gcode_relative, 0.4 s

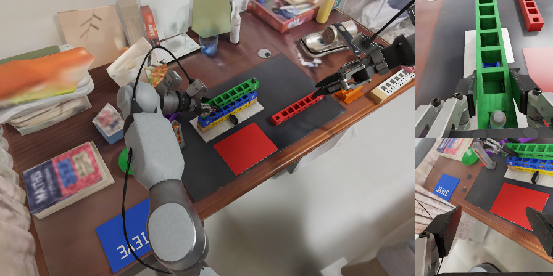R 508 -124 313, 33 70 -63, 54 -69 -48, 73. L 722 47 110, 10 -76 -64, -99 -13 0, 32. Camera 231 308 814, 47 -22 -86, -44 -90 -1

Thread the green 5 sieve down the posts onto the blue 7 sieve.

T2 G91 G1 X0.4 Y-0.5 Z-12.7 A-0.1 B-0.1 C-0.1 S0.1
